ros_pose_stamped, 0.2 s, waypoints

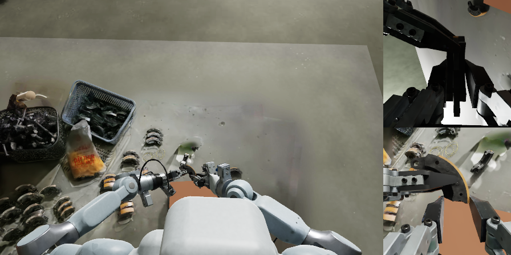R 390 42 197, 42 56 -71, 40 -82 -41, 29. L 409 61 199, 41 -82 -40, 4 45 -89, 19. Camera -1 30 1442, 45 2 -89, 3 -100 -1
right_pose: {position: {x: 0.3902, y: 0.0422, z: 0.1973}, orientation: {x: -0.915, y: -0.140, z: -0.272, w: 0.263}}
right_gripper: {position: 0.0291}
left_pose: {position: {x: 0.4088, y: 0.0613, z: 0.1989}, orientation: {x: -0.094, y: 0.831, z: -0.515, w: 0.187}}
left_gripper: {position: 0.0189}

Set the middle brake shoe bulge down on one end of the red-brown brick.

right_pose: {position: {x: 0.3904, y: 0.0426, z: 0.1978}, orientation: {x: -0.915, y: -0.139, z: -0.273, w: 0.263}}
right_gripper: {position: 0.0463}
left_pose: {position: {x: 0.4094, y: 0.0612, z: 0.1990}, orientation: {x: -0.094, y: 0.831, z: -0.515, w: 0.187}}
left_gripper: {position: 0.0000}
